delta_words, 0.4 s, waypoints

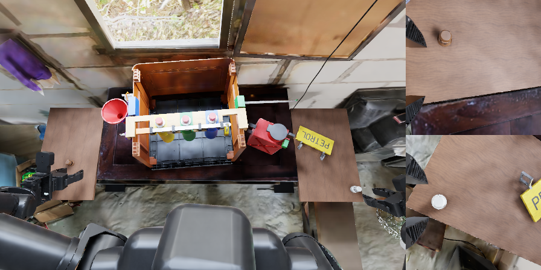R 682 956 20, -15 94 30, 90 0 44, 45. L -566 971 117, 3 91 40, 99 1 -11, 66. Camera 1049, -1 96 28, 100 1 0

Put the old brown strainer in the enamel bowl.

R up 2 away 3 tipaway 0 open 1 L left 59 away 28 tipnear 6 ccw 6 open 1
